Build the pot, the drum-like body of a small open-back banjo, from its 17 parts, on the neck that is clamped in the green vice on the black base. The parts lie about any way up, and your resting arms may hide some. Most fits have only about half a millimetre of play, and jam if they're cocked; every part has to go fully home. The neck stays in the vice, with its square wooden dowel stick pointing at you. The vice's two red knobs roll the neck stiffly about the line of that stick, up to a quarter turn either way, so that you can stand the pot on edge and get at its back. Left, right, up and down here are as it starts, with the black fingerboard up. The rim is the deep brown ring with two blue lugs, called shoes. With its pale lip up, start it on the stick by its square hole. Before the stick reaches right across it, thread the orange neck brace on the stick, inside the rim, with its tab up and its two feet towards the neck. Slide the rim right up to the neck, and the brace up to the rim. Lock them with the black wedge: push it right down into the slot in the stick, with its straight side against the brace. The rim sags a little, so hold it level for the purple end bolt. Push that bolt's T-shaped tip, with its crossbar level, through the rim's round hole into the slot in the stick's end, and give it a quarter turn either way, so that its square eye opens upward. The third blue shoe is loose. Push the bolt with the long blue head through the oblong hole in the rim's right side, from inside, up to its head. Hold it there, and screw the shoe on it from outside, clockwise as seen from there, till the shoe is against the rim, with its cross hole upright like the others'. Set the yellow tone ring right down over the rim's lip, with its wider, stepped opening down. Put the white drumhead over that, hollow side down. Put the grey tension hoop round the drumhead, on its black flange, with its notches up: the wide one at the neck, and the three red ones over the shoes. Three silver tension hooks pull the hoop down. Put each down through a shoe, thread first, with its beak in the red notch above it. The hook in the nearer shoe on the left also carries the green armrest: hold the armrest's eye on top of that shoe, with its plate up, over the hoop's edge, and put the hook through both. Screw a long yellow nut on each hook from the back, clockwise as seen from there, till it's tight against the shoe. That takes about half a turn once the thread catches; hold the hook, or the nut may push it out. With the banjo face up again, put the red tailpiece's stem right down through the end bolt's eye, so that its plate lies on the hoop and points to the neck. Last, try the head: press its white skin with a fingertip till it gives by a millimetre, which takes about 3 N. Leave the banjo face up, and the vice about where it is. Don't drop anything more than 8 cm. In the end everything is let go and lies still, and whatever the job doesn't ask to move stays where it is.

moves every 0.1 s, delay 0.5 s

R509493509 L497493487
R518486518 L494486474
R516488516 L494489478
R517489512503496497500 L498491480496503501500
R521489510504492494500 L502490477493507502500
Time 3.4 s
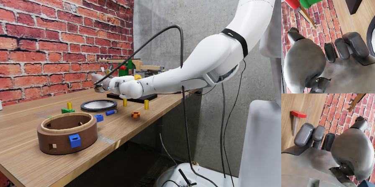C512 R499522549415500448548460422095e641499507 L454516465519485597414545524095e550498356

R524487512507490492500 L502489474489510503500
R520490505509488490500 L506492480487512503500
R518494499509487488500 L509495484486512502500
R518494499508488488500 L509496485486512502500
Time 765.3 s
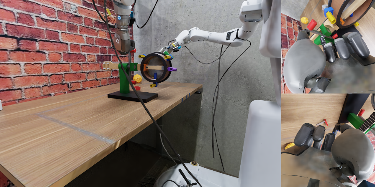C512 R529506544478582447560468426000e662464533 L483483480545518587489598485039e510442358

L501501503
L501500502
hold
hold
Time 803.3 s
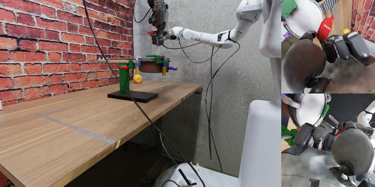C512 R528468487511537408595470499025e649466535 L523470475464593507513498599006e509434357

R532509493506506494500 L519511492503511503497
R535509492508506493500 L522515489502512503497
R523509494504504495500e522514484 L519520491501511504497
R509503497e508517491 L515523492501509504497
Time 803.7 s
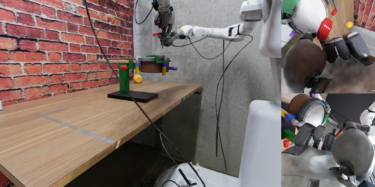C512 R539470486504539408593464489025e666456534 L529473472462592513526497597006e510435354

L513522493501507503497
L511517494501506502497
L507511496500504502497
Re498510498 L503510498e502510500
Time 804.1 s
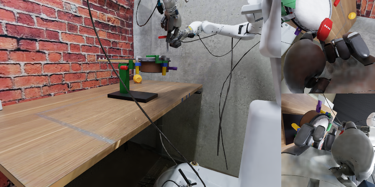C512 R550474484501547412588458479025e677455529 L536477469461589522540495592006e511437352

Re497512497 L500510500e502511499
L501510500
L501508500
L501507501
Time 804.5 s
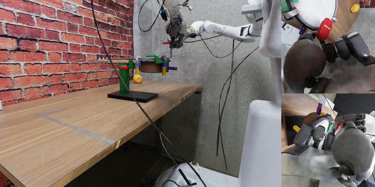C512 R551474483500547411588458478025e679459527 L541485466459587527549496587006e512441350

L500507501
L500508500
Re498507498 L501506500
Re498507498 L501503500
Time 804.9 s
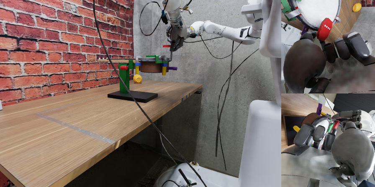C512 R551474483500546411588458478025e678462527 L541489466458587527550497587006e513444350

hold
hold
hold
hold
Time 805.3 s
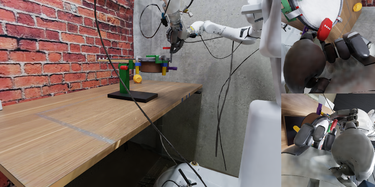C512 R551474483500547412588458478025e678462527 L541491466458587527550497587006e513445350

L501501499503500498498
L502502498506500497498
L501502498504500498498
hold
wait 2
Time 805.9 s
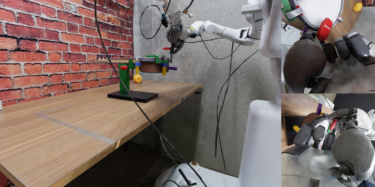C512 R551474483500546411588458478025e678463526 L542492466460587528550495586006e514446349

hold
L499502500
L499505500
L499507500
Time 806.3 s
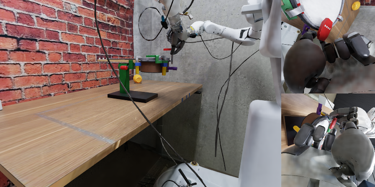C512 R551474483500546411588458478025e678463526 L542493465461587531550491586005e515446345

L500507500
L500505500
L500502500
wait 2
L501501500499500500498
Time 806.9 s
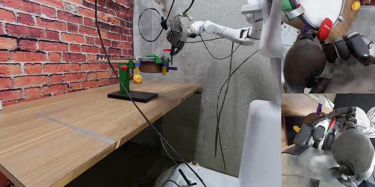C512 R551474483500546411588458478025e678463526 L541494466461586532550491586005e516447345

L502502499
hold
hold
hold
hold
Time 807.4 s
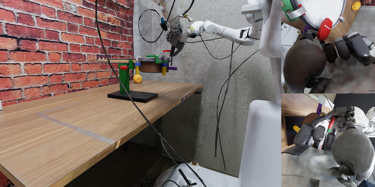C512 R551474483500546411588458478025e678463526 L541495466461587531550491586005e516447345

hold
L499503500
L499505501
L500507500
L501508500
L501508500
L501508500
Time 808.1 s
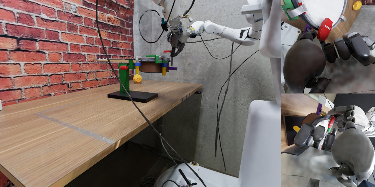C512 R551474483500546411588458478025e678463526 L542496465461587531550492586005e516448345

L500508500
L500507500
L500507500
L500508500500500501498
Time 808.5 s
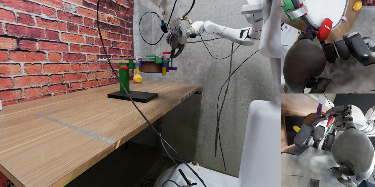C512 R551474483500546411588458478025e678463526 L542498466461586531550492586005e516449345

L500509500
L500508500
L500505500
L500504499
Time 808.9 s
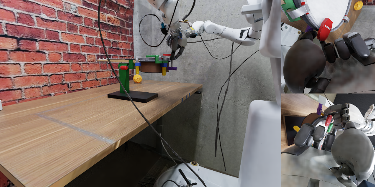C512 R551474483500546411588458478025e678463526 L542500466461586531550492586005e516450345

L500500500
hold
hold
hold
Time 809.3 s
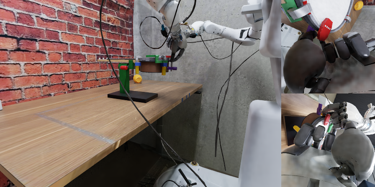C512 R551474483500546411588458478025e678463526 L542502466460586532550492586005e517451345

hold
L499501499503500499498
L499501498505500497498
L499502498504500498498
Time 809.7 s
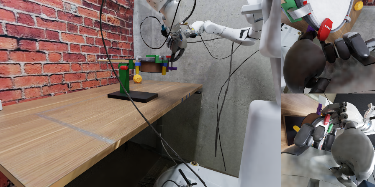C512 R551474483500546411588458478025e678463526 L542502466460586531550492586005e517451344

L499502499
L500503499
L500504499
L500500500
hold
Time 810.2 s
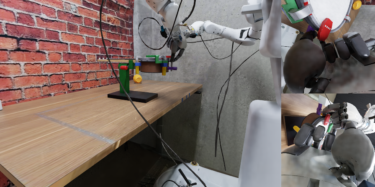C512 R551474483500546411588458478025e678463526 L542502466462586535550487585005e518451342

hold
hold
hold
L500501500500500500514
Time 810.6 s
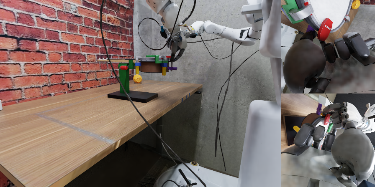C512 R551474483500546411588458478025e678463526 L542502466462585536551486585005e519451341

L500501500500500500510
L500500500500500500505
hold
hold
hold
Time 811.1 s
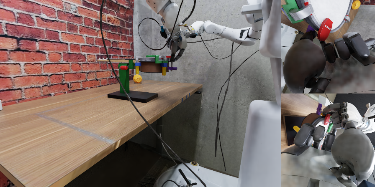C512 R551474483500546411588458478025e678463526 L542502466462585536550486585005e519451341

L501500500500500500507
L501500500500500500507
L502498499
L503497498
L506494496
L507490495
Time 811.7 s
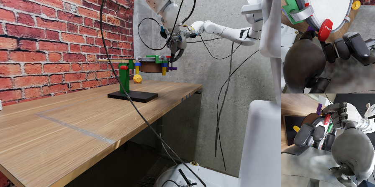C512 R551474483500546411588458478025e678463526 L541503466462585536550487586012e519451341

L511486493
L512484492
L507489495
L502495499e502502498
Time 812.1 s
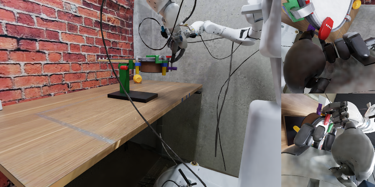C512 R551474483500546411588458478025e678463526 L543502465462586535550487585016e519450341

L499498501e501504500
hold
hold
hold
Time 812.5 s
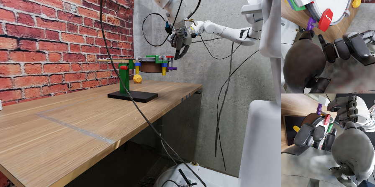C512 R551474483500546411588458478025e678463526 L547498462463586535550487585016e520448339

R498503506495500505500
R497507512490500510500
R496512517487502511500 L501486499
R497513517488503512500 L503472498500499499500
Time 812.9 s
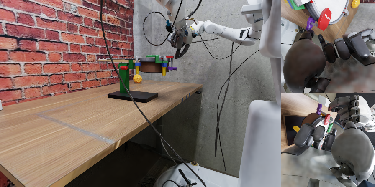C512 R551474483500546411588458478025e678465525 L547497462462585536550487585016e520448338

R497512516490505513500 L492470505500493497500
R498511516491506514500 L481476511499487495500
R499511515491507514500 L476483514498485493483e495505510
R499511515492508513500 L478487514497486491483e495509512
R500511515493509513500 L478491514497486490500
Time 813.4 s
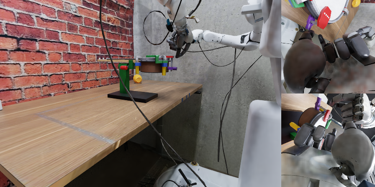C512 R550475487494535407593468482025e679473520 L548494461463586535550486586016e520447339

R500510515493510513500 L477493513497485490500
R500511515493511512500 L478495513496486490500
R501511515493511512500 L479497512496487490500
R502510515493512511500 L479498512496487490500
